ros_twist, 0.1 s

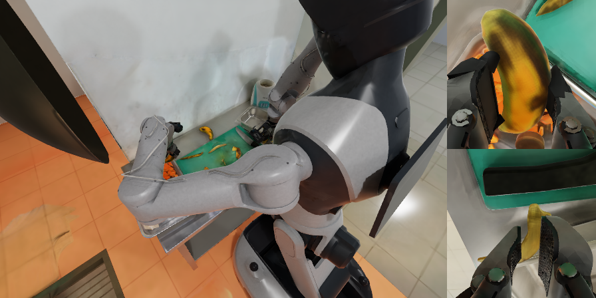R 272 -119 101, 1 8 -100, 99 -13 0, 13. L 490 298 99, 23 -16 -96, -83 -54 -11, 32. Camera -110 461 859, 49 -39 -78, -62 -79 0

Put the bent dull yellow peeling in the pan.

right_twist: {linear: {x: 0.038, y: -0.105, z: 0.019}, angular: {x: 0.00, y: 0.00, z: 0.00}}
right_gripper: {position: 0.007}
left_twist: {linear: {x: -0.113, y: 0.091, z: 0.008}, angular: {x: 0.00, y: 0.02, z: 0.43}}
left_gripper: {position: 0.026}
